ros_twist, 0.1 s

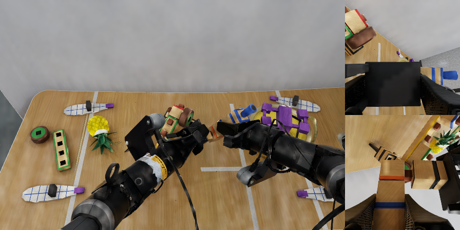R 296 -81 158, 65 63 -44, -45 78 44, 31. L 263 0 166, 73 -60 -32, -6 -52 85, 65. Camera -51 43 661, 60 0 -80, 0 -100 0

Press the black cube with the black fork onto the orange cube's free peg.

right_twist: {linear: {x: 0.000, y: 0.000, z: 0.000}, angular: {x: 0.00, y: 0.00, z: 0.00}}
right_gripper: {position: 0.019}
left_twist: {linear: {x: 0.007, y: -0.014, z: -0.008}, angular: {x: 0.00, y: 0.00, z: 0.00}}
left_gripper: {position: 0.053}
